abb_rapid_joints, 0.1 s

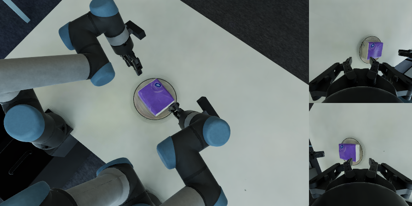R joints -202 -107 140 -119 -65 -11, 351 -132 137, 8 42 -90, -18 -89 -43, 57. L joints -203 -89 130 -135 -114 -12, 403 116 134, -9 -41 -91, -18 -89 42, 61. Camera 159 -178 1059, 19 15 -97, 62 -78 0
T_ROB_R: MoveAbsJ [-201.6,-106.6,140.3,-118.6,-65.0,-11.0], vmax, fine, tool0;
T_ROB_R: g_MoveTo 56.8;
T_ROB_L: MoveAbsJ [-202.7,-89.0,129.5,-135.2,-114.4,-12.2], vmax, fine, tool0;
T_ROB_L: g_MoveTo 61.0;

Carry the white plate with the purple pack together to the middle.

T_ROB_R: MoveAbsJ [-201.9,-107.7,139.4,-116.8,-65.5,-11.4], vmax, fine, tool0;
T_ROB_R: g_MoveTo 84.6;
T_ROB_L: MoveAbsJ [-202.3,-90.0,128.9,-133.6,-114.4,-11.7], vmax, fine, tool0;
T_ROB_L: g_MoveTo 84.6;
